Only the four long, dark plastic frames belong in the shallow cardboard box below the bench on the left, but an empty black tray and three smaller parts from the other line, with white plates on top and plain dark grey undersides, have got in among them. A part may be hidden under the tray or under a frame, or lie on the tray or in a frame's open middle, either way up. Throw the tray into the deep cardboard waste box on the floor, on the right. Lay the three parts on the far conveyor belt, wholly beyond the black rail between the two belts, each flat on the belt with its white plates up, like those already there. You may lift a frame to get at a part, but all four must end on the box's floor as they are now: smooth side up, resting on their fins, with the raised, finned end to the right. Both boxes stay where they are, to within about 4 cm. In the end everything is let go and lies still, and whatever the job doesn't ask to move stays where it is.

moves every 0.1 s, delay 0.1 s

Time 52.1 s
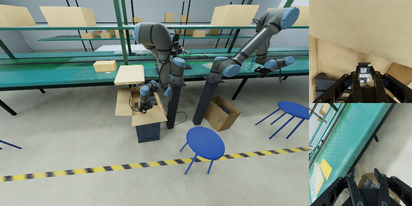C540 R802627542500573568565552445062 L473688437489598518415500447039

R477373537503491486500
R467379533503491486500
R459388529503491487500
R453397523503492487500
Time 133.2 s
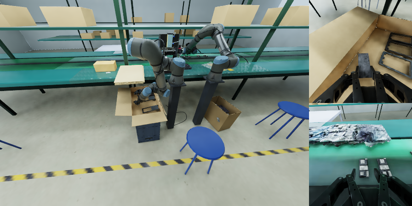C540 R636622736492571570599500511062 L451688473458578545572499569039

L503491497
L502496498
hold
hold
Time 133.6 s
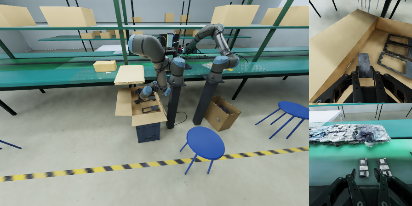C540 R636622736492571570599500511062 L452685473457578545572500569039

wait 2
R497498499501500501500
R490493495502501505500
R478484489504502510500
R466474482506502515500
R456466474507502519500
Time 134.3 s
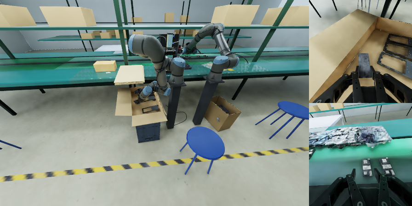C540 R632619733488568572599507510062 L452685473457578545572500569039

R449459466507502523500
R444453457507502527500
R442447448506501531500
R442443438505499534500
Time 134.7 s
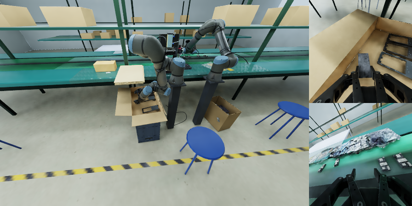C540 R613604720471555579593536509062 L452685473457578545572500569039

R444440428503497535500
R449439420502495536500
R455438413500492536500
R462439407499490536500
